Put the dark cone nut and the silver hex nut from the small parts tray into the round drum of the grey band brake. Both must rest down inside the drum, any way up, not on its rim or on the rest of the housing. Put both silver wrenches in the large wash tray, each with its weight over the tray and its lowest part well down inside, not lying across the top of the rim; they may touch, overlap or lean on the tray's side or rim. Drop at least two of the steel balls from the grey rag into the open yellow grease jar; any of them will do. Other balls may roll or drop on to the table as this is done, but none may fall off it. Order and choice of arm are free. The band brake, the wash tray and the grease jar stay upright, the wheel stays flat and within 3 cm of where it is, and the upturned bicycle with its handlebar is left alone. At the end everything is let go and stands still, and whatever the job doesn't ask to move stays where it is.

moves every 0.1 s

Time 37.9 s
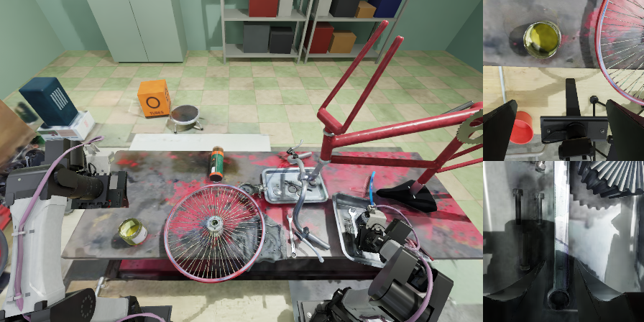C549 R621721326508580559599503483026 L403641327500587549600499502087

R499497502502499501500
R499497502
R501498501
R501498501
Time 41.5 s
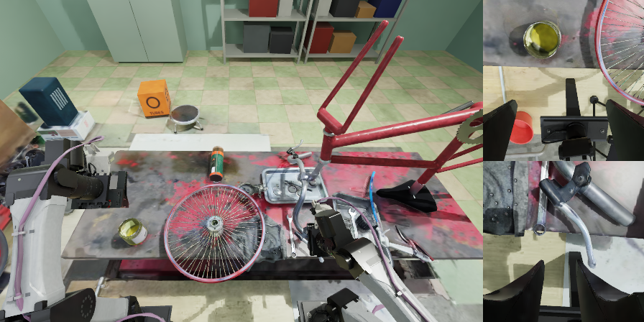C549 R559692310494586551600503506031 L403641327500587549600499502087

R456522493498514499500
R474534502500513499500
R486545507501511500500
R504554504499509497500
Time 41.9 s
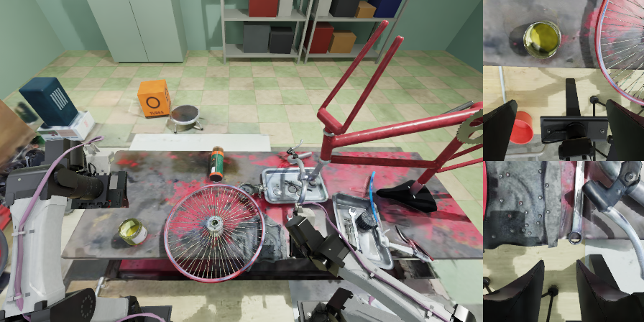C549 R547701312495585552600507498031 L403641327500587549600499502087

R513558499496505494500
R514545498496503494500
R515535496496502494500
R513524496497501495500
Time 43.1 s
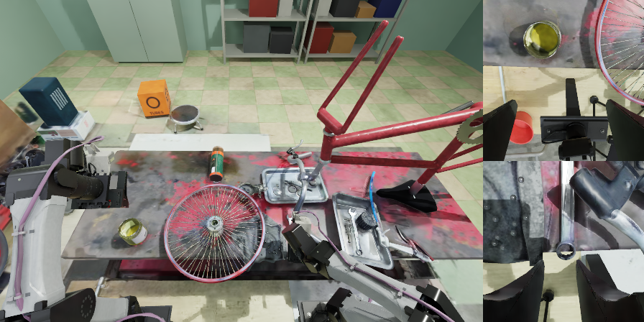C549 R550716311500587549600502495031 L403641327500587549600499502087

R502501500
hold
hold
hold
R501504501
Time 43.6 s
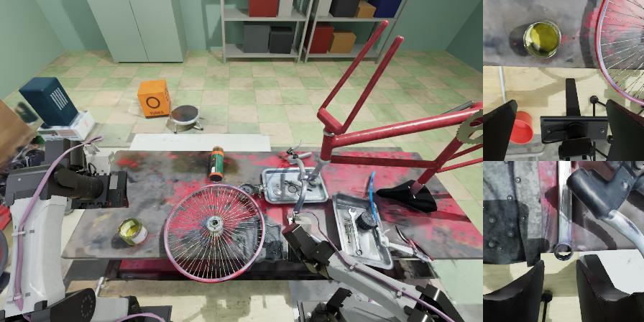C549 R551716311501587550600502495031 L403641327500587549600499502087

R502508502
R503513502499501500500
R504516501
R502515500
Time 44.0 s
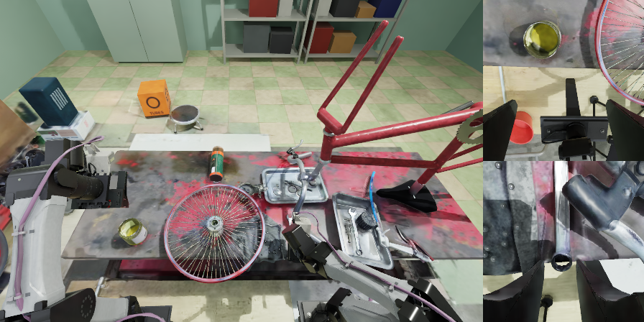C549 R551720313502586550600501494031 L403641327500587549600499502087

R502513499
R500507498
R499503498
R498501499
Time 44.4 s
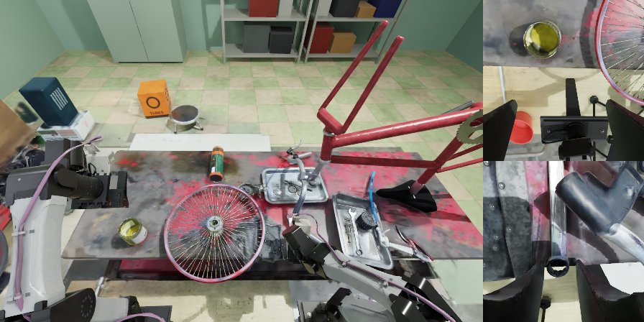C549 R552723313503587550600501494031 L403641327500587549600499502087

R498501499
R498500499
R498500499
R498500499
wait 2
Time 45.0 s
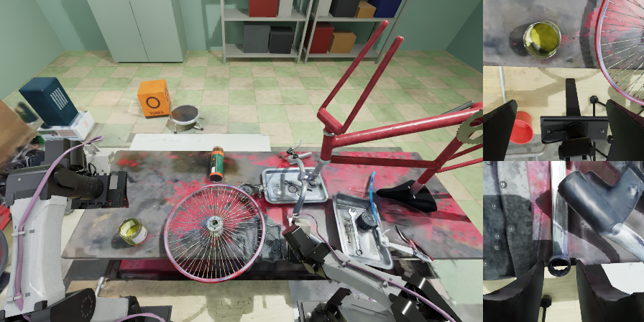C549 R552723312502587549600501494031 L403641327500587549600499502087

hold
hold
hold
R500500500500501500469
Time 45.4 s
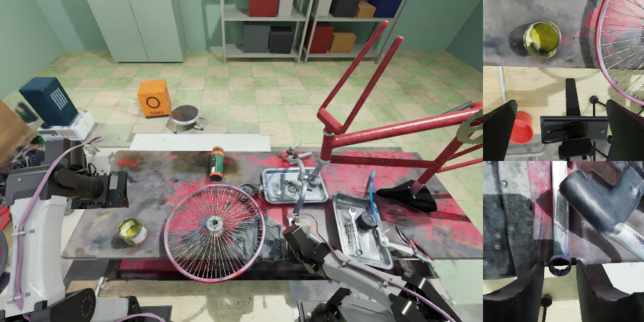C549 R552723312501587549600502494026 L403641327500587549600499502087

R500500500500501500469
R500500500500501500479
R500500500500501500479
R500500500500501500479
R500493500
R499485500
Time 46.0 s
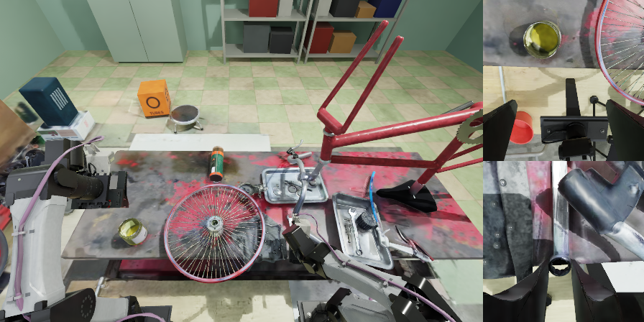C549 R552723311502588548600501494022 L403641327500587549600499502087

R494473500501494500490
R486462502503487502490
R480449507506483504490
R477441509507479505490
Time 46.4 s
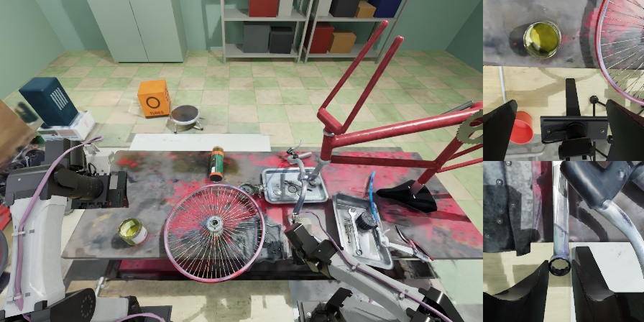C549 R553714309500589545600499502022 L403641327500587549600499502087

R483428512507485505490
R490418515507492504490
R507422519508498504490
R524430520509502505490
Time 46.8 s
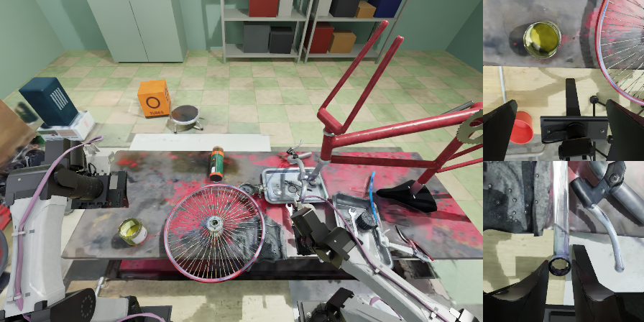C549 R554693311496589546600500508022 L403641327500587549600499502087

R548453515507503503490
R561467513505501502490
R569480510504499501490
R569485509504495501490
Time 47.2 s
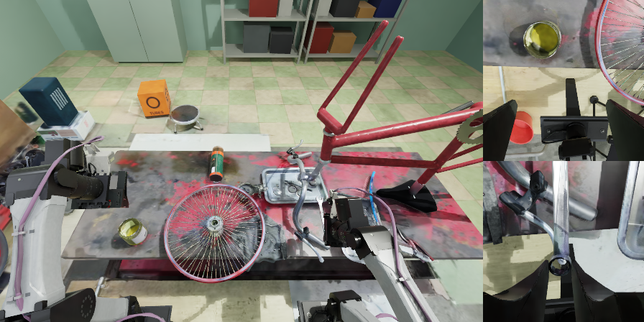C549 R578686315503588547599502490022 L403641327500587549600499502087

R567486509505492501490
R566486512505490500490
R566489515505489500490
R568492516506490499490
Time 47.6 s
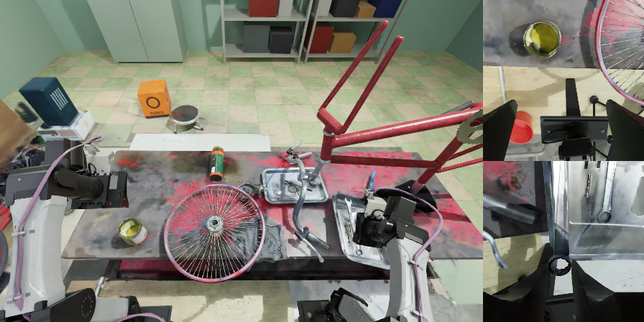C549 R600686315504590544599504483022 L403641327500587549600499502087

R561506517507490498490
R554519518508491497490
R533537514506491498490
R516553509504492500490
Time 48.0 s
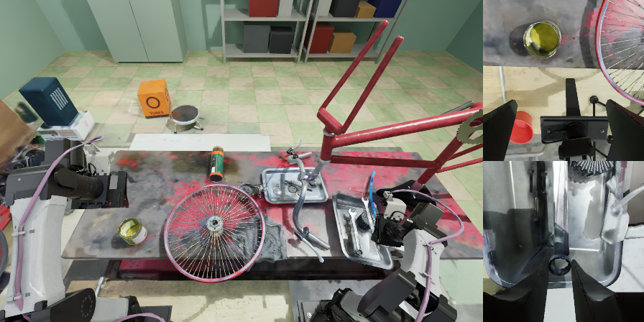C549 R622696319506587548599501485022 L403641327500587549600499502087

R500557503501493503490
R497551501501495503490
R497537502502496502490
R497529502502496502490
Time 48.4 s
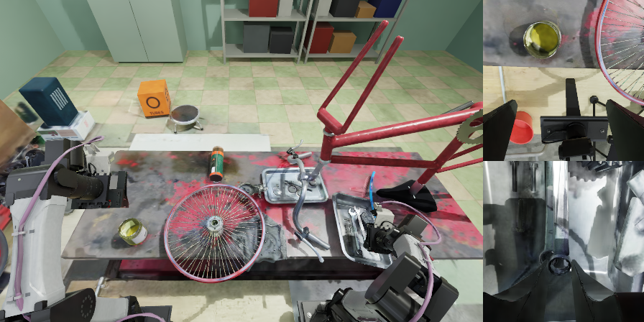C549 R623713318504588547599502488022 L403641327500587549600499502087

R497522503502497502490
R498518503503497502490
R497510503503497502490
R497504503503497502490
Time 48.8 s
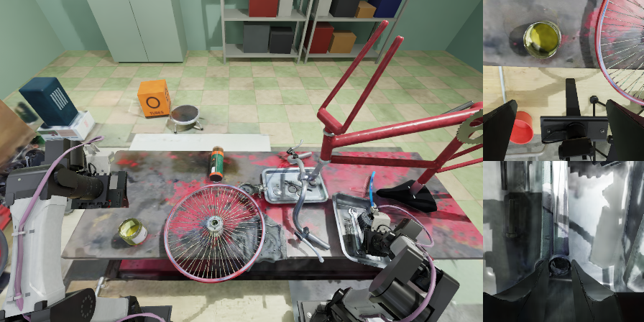C549 R623719318503588547599503488022 L403641327500587549600499502087

R496500505503497501514
R497499505503497501510
R497499505503498501508
R497499504503498501500
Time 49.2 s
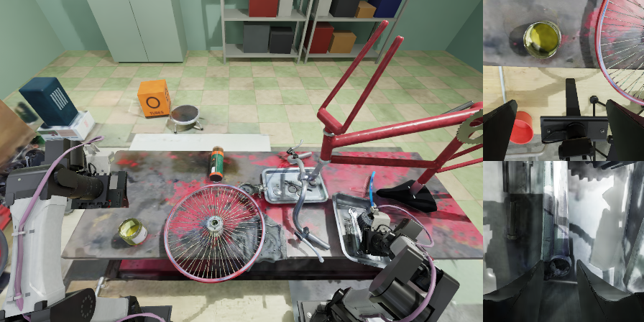C549 R623719318503588548599503489032 L403641327500587549600499502087

R497500503
R497501501
hold
hold
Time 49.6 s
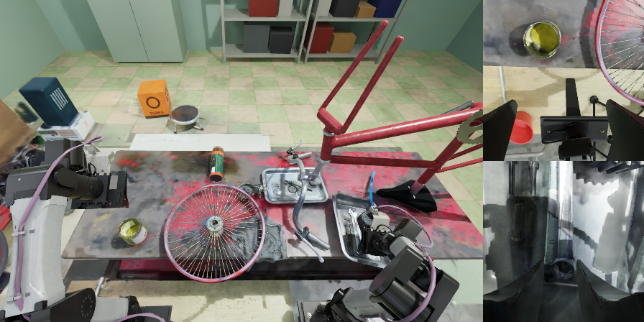C549 R623719319501587549599504490031 L403641327500587549600499502087

hold
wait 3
R500492500 L507503500500502500500
R500485500 L514505500500503500500
R501465501 L533512501501507500500
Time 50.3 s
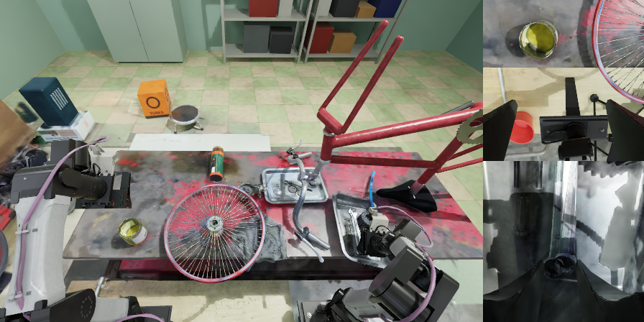C549 R620719317498588547599508490031 L407643328502588548600499498087

R506444506502500497500 L547516500503510499500
R513425512505500494500 L562520498503512499500
R514418512506500493500 L569523497503513499500
R511427510505500494500 L573526498502513499500
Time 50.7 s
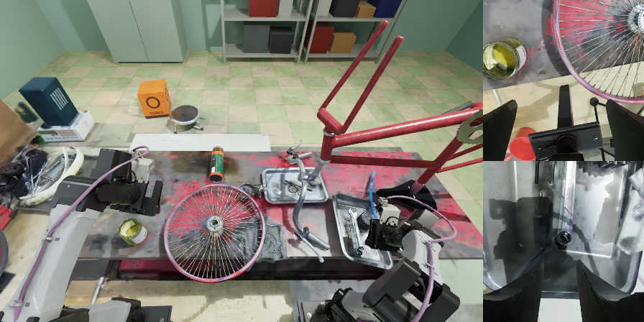C549 R621699317498589546599508490031 L429650328513586550597499477087

R509437508504500495500 L572528498501511499500
R507453506503500496500 L571528498502511499500
R506464505503500496500 L571529499502511499500
R505476504503500496500 L571533500500511500500
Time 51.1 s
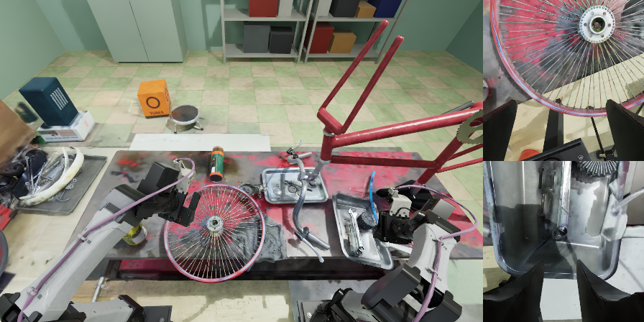C549 R622687319499588548599506490031 L455658328525583550590498457087

R504483503503500497500 L571536501499512501500
R503486503502500497500 L571536501499513501500
R503486503502500497500 L571535501500513501500
R503486503502500497500 L571534500501514501500
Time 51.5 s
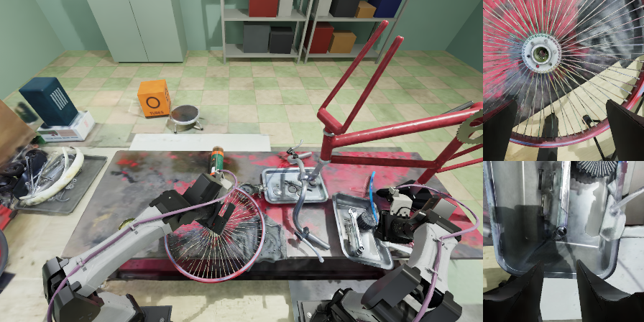C549 R622687319499588548599506490031 L481670328534583544581498441087

R503486503502500497500 L573532501502515501500
R503489502502500497500 L575526504503515500500
R502493501 L578521506504515499500
R501496500 L580519506503515498479
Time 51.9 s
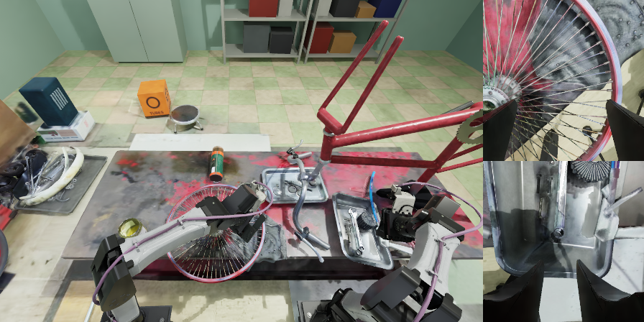C549 R623684320501587549599504490031 L506682328540583538570499428083

L581519506503516498479
L582519505502515498460
L582518505501515498471
L569525501499513500466
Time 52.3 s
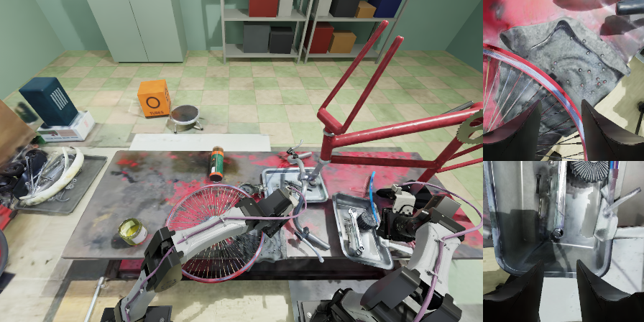C549 R623684319501587549599504490031 L532690331546582534559501419034

L557532499498511501481
L535539497496508504490
L521543496495505505500
L509534495496503504500
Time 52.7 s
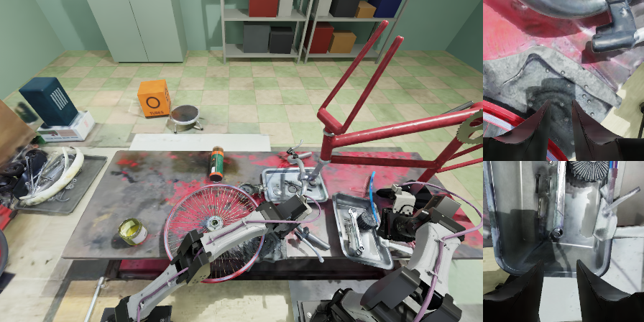C549 R623684319502587549599504490031 L543701331544585528553501415020

L506524496497503502500
L505511496498503500500
L506506496
L506505496
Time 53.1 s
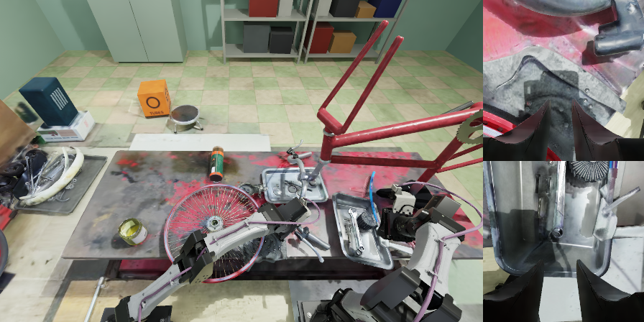C549 R623684319502587549599504490031 L543706330542587527553501415020

L505505497
L505505497
L505506497
L505505497
L504502498
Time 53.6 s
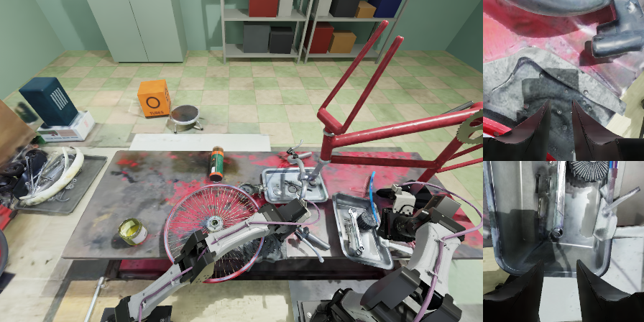C549 R623684319502587549599504490031 L543708330542587525552500414020

L504499498
L503497499
L502498500
hold
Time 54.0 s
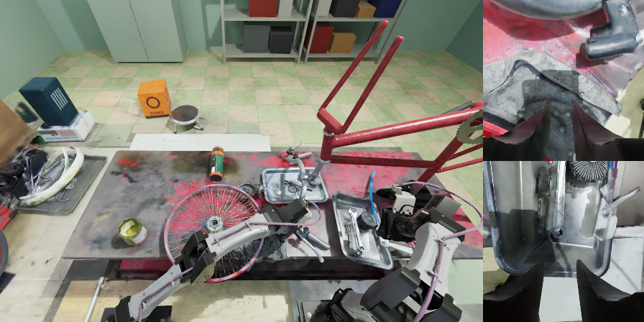C549 R623684319502587549599504490031 L544707330543587525551499414020

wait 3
L499505500500499502500
L498510499499499502500
L497515498498499504500
L495519497498499505500
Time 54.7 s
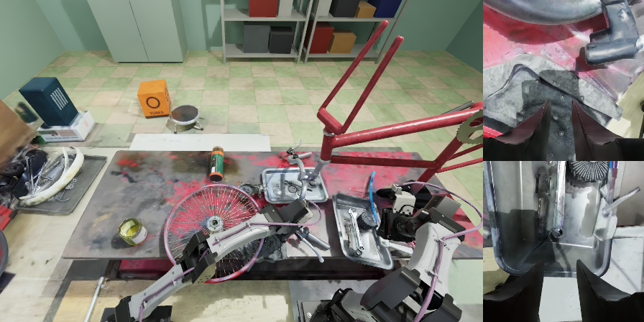C549 R623684319502587549599504490031 L545709330543587524551499414020

L495522497498500505500
L495521496498500505500
L495518497498499505500
L496517497498499505500
